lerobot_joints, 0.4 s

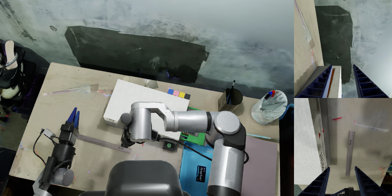R joints -84 -36 67 -108 -75 80 104, 320 45 169, 6 16 -98, -97 25 -2, 54. L joints 10 40 -20 -101 56 -24 24, 436 266 148, 99 -16 -1, 1 0 100, 46. Camera 76 -23 1221, 36 -2 -93, -2 -100 2
{"right_j1.pos": -83.5, "right_j2.pos": -35.7, "right_j3.pos": 66.7, "right_j4.pos": -107.8, "right_j5.pos": -75.1, "right_j6.pos": 79.7, "right_j7.pos": 104.3, "right_grip.pos": 52, "left_j1.pos": 10.2, "left_j2.pos": 40.0, "left_j3.pos": -20.1, "left_j4.pos": -101.2, "left_j5.pos": 55.9, "left_j6.pos": -23.6, "left_j7.pos": 23.5, "left_grip.pos": 45}

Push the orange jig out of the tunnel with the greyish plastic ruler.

{"right_j1.pos": -81.1, "right_j2.pos": -28.9, "right_j3.pos": 71.1, "right_j4.pos": -102.5, "right_j5.pos": -69.2, "right_j6.pos": 76.3, "right_j7.pos": 106.7, "right_grip.pos": 53, "left_j1.pos": 10.2, "left_j2.pos": 40.0, "left_j3.pos": -20.1, "left_j4.pos": -101.2, "left_j5.pos": 55.9, "left_j6.pos": -23.6, "left_j7.pos": 23.5, "left_grip.pos": 43}
